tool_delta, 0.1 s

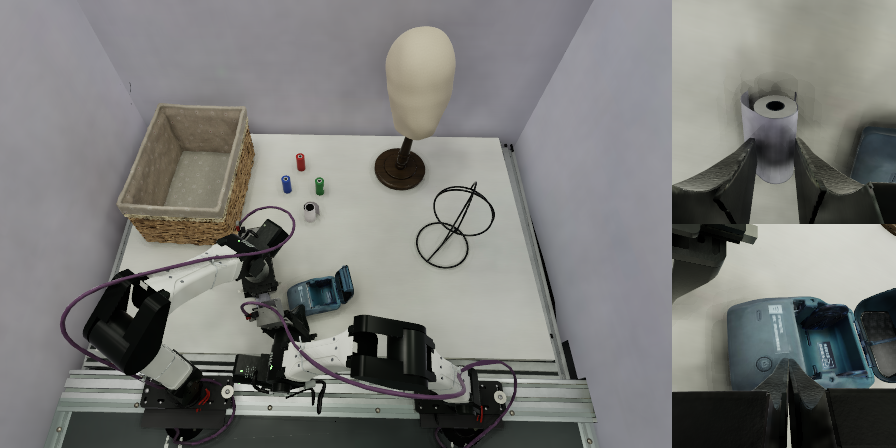R -82 933 320, 5 20 98, 89 -45 5, 0. L -180 960 373, -7 96 27, 98 1 22, 25. Camera 991, 0 86 51, 100 0 0

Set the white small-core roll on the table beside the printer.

R472490501505490498500 L501501499500500500484
